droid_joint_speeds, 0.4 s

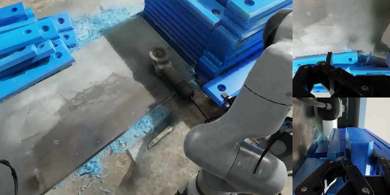R joints -60 32 -30 -155 89 75 -93, 244 -529 88, 100 6 0, 0 0 100, 35. L joints 2 -64 8 -162 4 125 8, 343 316 365, 46 -1 -89, 3 100 1, 88. Camera -86 37 937, 48 -29 -83, -52 -86 0

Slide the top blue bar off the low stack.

[-0.05, -0.02, -0.08, 0.06, -0.20, -0.02, 0.04, 1.00, 0.00, 0.00, 0.00, 0.00, 0.00, 0.00, 0.00, 0.00]
